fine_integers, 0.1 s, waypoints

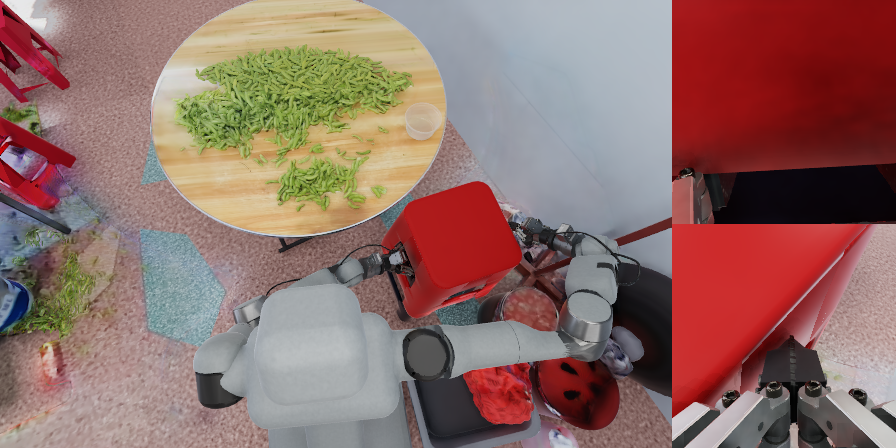R 400 -650 736, 60 43 -68, 73 -64 24, 0. L 347 -365 597, 21 -90 -38, -98 -22 0, 70. Camera -6 -40 1935, 36 -2 -93, -9 -100 -1
40009,-65007,73604,-24667,-12765,-12027,0,34706,-36512,59743,16795,-13431,11352,7045

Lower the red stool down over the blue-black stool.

39623,-63330,73036,-24315,-13169,-11860,0,34774,-37926,62423,16287,-13180,11776,7019
